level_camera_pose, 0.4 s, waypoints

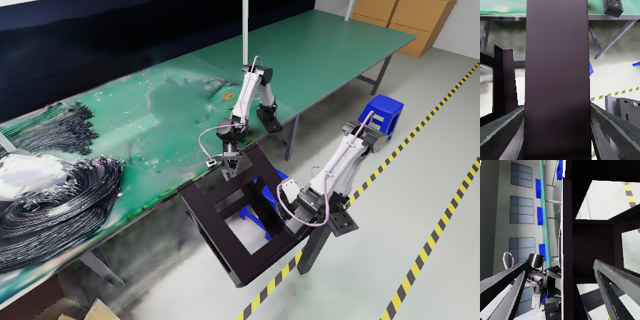R -39 713 573, 7 31 -95, -13 94 30, 90. L 167 779 513, -28 70 65, 86 -13 50, 71. Camera 895, -1 73 69, 100 1 0
R490678393507531405487594530090 L542695378472570565586487550071

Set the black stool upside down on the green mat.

R493682387506531405488595530090 L542695378472570565586487550031
